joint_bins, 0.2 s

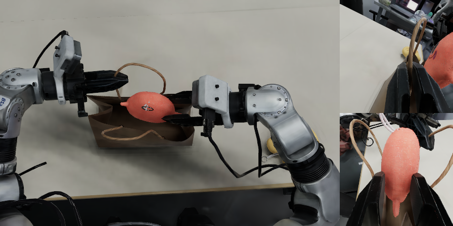R joints -52 -57 10 -13 56 44 59, 272 -38 223, 6 96 -28, 100 -7 -4, 22. L joints -59 45 -12 15 -54 54 -62, 330 41 209, 10 -99 -14, -89 -15 44, 4. Camera 91 -37 936, 24 -1 -97, -3 -100 0

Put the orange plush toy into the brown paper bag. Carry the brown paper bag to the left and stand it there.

137 138 136 128 116 116 124 0 128 128 128 128 128 128 128 0
